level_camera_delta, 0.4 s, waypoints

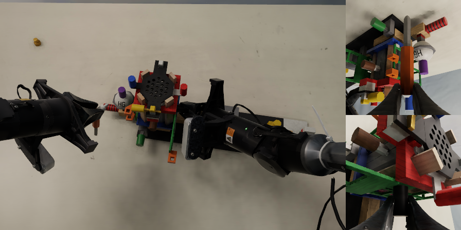R 35 588 306, -63 50 60, 10 -71 70, 15. L -145 532 270, 53 72 46, -66 0 75, 13. Camera 705, 1 90 44, 100 -1 0

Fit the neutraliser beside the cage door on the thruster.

R500501493499501496485 L500500500499501500487
